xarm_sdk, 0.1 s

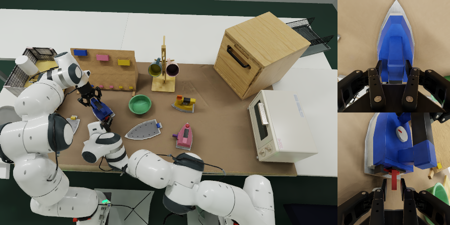R 458 342 30, 82 4 -57, 51 -49 71, 28. L 540 430 71, -24 -23 -94, 72 -69 -2, 50. Camera -28 -24 1046, 48 1 -88, 3 -100 1
right.set_servo_cartesian([457.6, 342.1, 30.3, 129.0, -24.8, 74.0])
right.set_gripper_position(270)
left.set_servo_cartesian([540.0, 430.0, 71.4, -179.1, 19.6, 46.6])
left.set_gripper_position(481)

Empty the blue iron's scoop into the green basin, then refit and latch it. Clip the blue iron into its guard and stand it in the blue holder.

right.set_servo_cartesian([457.8, 340.3, 31.3, 128.9, -24.6, 73.9])
left.set_servo_cartesian([541.4, 427.1, 69.3, -179.7, 19.8, 46.8])
left.set_gripper_position(487)
